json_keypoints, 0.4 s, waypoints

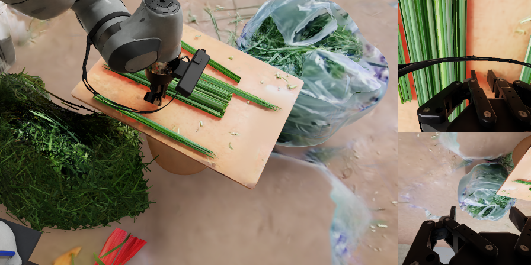R 353 -432 395, 48 0 -88, -3 100 -2, 87. L 495 154 18, 0 0 -100, -99 11 0, 23. Camera 1 -11 854, 46 3 -89, 29 -95 11
{"right": {"points": [295.6, -431.8, 500.1, 354.6, -485.7, 395.7, 351.5, -378.5, 393.7]}, "left": {"points": [495.5, 154.3, 138.1, 473.5, 156.5, 18.2, 516.4, 151.7, 18.0]}}

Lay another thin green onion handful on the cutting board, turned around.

{"left": {"points": [502.0, 150.4, 190.1, 478.5, 153.2, 70.3, 524.5, 148.0, 70.0]}}
